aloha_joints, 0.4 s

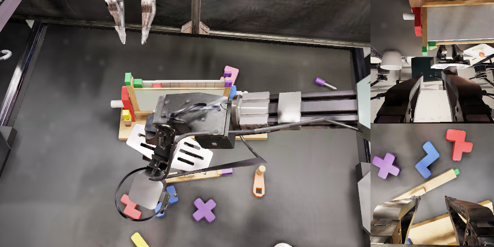R joints -4 30 -7 1 66 -80, 31 14 68, -4 4 -100, 24 97 3, 40. L joints 47 33 -32 -42 116 -62, 209 98 237, -77 -9 -64, 9 -100 3, 27. Camera -168 -42 699, 42 5 -90, 11 -99 -1
[0.820, 0.573, -0.552, -0.729, 2.026, -1.087, 0.38, -0.063, 0.520, -0.129, 0.020, 1.146, -1.388, 0.55]

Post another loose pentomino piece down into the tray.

[0.820, 0.573, -0.552, -0.729, 2.026, -1.087, 0.38, -0.106, 0.640, -0.334, 0.250, 1.209, -1.427, 0.56]
